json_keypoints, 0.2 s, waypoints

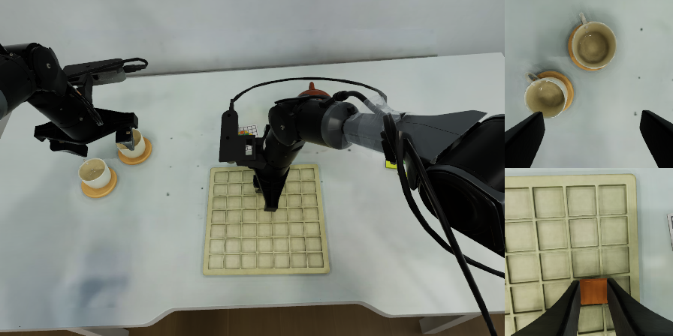R 372 14 22, 10 26 -96, 99 -5 9, 24. L 411 288 120, 17 -2 -99, 6 -100 3, 83. Camera 20 -2 630, 54 4 -84, -3 -100 -7
{"right": {"points": [359.3, -17.6, 137.4, 349.8, 14.7, 20.2, 393.6, 12.4, 24.3]}, "left": {"points": [390.1, 290.3, 237.9, 413.8, 236.5, 121.2, 407.6, 339.3, 118.1]}}

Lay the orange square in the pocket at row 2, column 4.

{"right": {"points": [356.7, -18.9, 135.7, 350.5, 10.7, 18.5, 382.9, 9.0, 20.8]}, "left": {"points": [390.3, 290.5, 237.7, 414.0, 236.3, 121.1, 407.7, 339.7, 117.8]}}
